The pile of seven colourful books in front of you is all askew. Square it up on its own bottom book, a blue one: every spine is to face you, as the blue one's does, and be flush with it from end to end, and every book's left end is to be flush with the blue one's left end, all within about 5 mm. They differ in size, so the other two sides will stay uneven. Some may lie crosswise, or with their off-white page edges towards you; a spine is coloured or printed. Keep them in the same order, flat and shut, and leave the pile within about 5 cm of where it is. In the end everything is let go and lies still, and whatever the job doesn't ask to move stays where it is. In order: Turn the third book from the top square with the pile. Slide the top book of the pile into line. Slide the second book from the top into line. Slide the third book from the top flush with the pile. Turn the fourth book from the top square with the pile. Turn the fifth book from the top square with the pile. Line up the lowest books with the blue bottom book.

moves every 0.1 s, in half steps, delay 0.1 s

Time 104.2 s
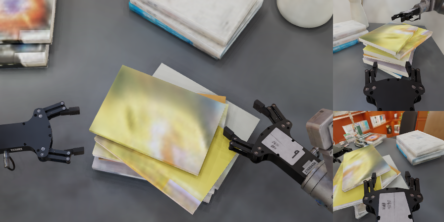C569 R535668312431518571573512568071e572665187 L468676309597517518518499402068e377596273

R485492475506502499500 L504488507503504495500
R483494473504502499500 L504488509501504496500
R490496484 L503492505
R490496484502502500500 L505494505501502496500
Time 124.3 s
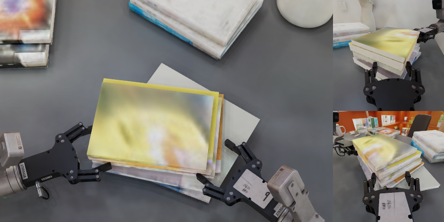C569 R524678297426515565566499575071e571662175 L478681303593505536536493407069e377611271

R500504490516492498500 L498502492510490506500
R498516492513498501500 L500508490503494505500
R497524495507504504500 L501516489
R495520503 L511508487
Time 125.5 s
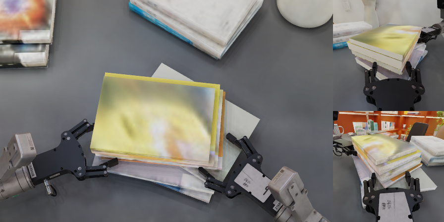C569 R525681301425508566565492575071e570664179 L480684306591507540540498408070e377613270

R497500505 L503498497
R500500510 L506498490
R501498512 L505498488
R495500505497500503500 L509498487
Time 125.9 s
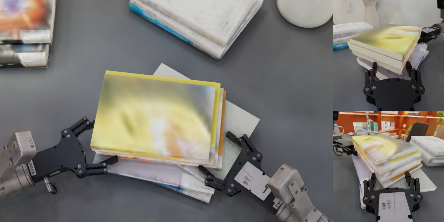C569 R525681302425508566565492576071e570664180 L480683307591507540541499409070e377613270

R489502497493500506500 L513498486
R486502493494500508500 L513498486
R485502491494500508500 L515498486
R480502486495500505500 L517498479
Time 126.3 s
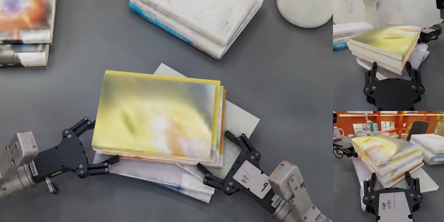C569 R525682302425508566566498575071e569664180 L480683307591507541541499409070e377614270

R473498482 L522496472
R478498485 L518496473e497508486
R474498478500504500500 L515496484497512497500e498504492
R468496471500512500500 L514494490497522497500
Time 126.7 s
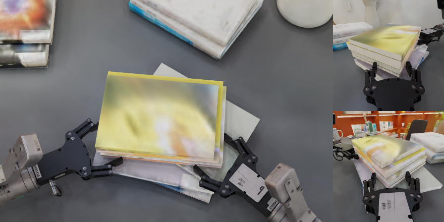C569 R523682301427509568568499573072e567664177 L482683306591507541541498409070e377614269

R464496464499522504500 L513496501500534500500
R460496463499528504500 L512496507500540500500
R459496469499514504500 L511496503502526500500
R460494473500508506500 L513496501501520498500
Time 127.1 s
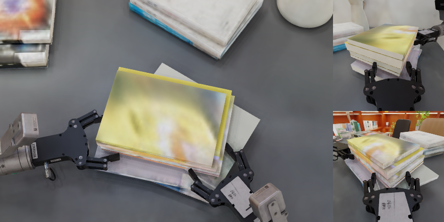C569 R522682298443509581582498558072e559662166 L482683309597508523523497403070e378615271

R466496478501512504500 L517494496499526496500
R465496476499514504500 L518496499500528498500
R463494476499516504500 L518496499500528498500
R463494474500518506500 L521496501500530498500
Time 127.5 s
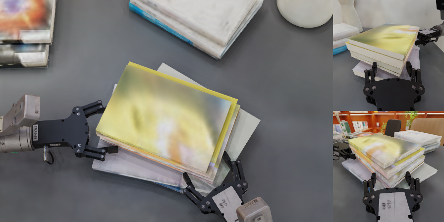C569 R521682295455509589589497546072e552659159 L482683313599508508509497400070e380618273

R465494476500520506500 L525496502500532498500
R467496482499510504500 L523496494499522496500
R472496486501504504500 L522496488499516496500e512530499
R479496489501504504500 L522496480499516496500
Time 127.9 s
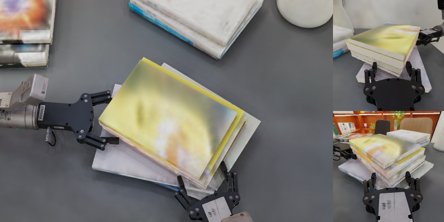C569 R519682292468509594595498532072e544656154 L484683316599509494494497400070e383624275

R481496490 L521496476499512496500
R484496492 L519496470499510496500
R492496494 L515496478500510498500
R499498494 L513498484500510498500
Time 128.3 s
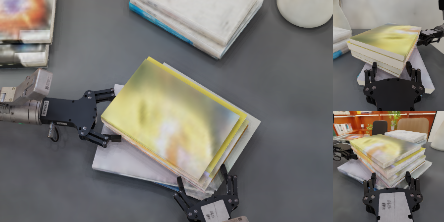C569 R519682292471508595596499529072e542655153 L485683317599509491492496400070e384626275

R503500495 L510498489501508496500
R508500498 L507498494499506496500
R510500500 L503500497
R510500498 L502500500
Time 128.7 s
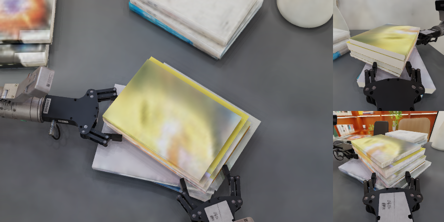C569 R520682291469508595595500531071e543655152 L486683317599507488489496401070e385628275

R507502496 L500502500
R507500496 L498500500
R507500496 L499500502
R503500495
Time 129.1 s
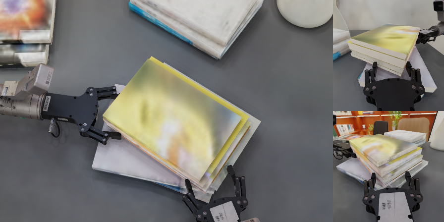C569 R522682291469508595595500531071e544654152 L485683318599507488488496401069e386629276

R503498497
R506498499
R508498498 L504500499502500500500
R510500498500498500500
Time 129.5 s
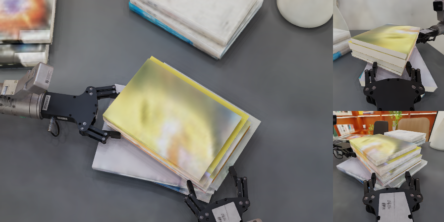C569 R523682291469508595595500532071e545654152 L485683319599507488488496401069e386629276

R512500497 L504500499500498500500
R508500500
R505500503
R505500505500498500500 L503500497500498500500
